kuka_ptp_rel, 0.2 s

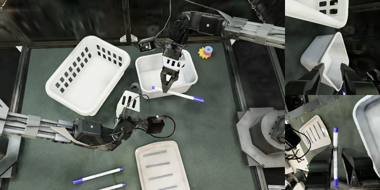R joints -40 10 12 34 77 -29, 139 -117 158, -50 27 -82, 77 -28 -57, 8. L joints -5 27 8 74 62 -22, 150 -23 136, 81 -32 -49, 44 -23 87, 28. Camera -154 -27 796, 40 -2 -92, -5 -100 1

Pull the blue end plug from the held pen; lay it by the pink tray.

R: PTP_REL {A1 0.03, A2 0.05, A3 -0.16, A4 -0.03, A5 0.08, A6 0.09}
R: GRIP(0.0)
L: PTP_REL {A1 -0.20, A2 1.83, A3 -2.84, A4 -0.83, A5 1.09, A6 0.74}
L: GRIP(27.6)
